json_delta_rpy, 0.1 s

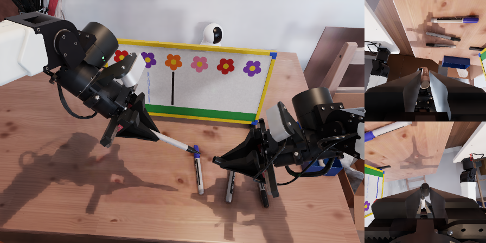R 264 -92 166, -1 89 -46, -98 8 17, 15. L 289 48 207, -15 -72 -68, 99 -6 -15, 12. Camera 2 -11 586, 65 1 -76, 5 -100 3

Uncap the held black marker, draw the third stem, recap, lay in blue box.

{"right": {"position": {"x": -0.4, "y": 0.1, "z": 0.0}, "rotation": {"roll": 0.2, "pitch": -0.1, "yaw": 0.2}, "grip": 0.00}, "left": {"position": {"x": 0.5, "y": 0.1, "z": 0.4}, "rotation": {"roll": 0.1, "pitch": 0.1, "yaw": -0.2}, "grip": 0.00}}
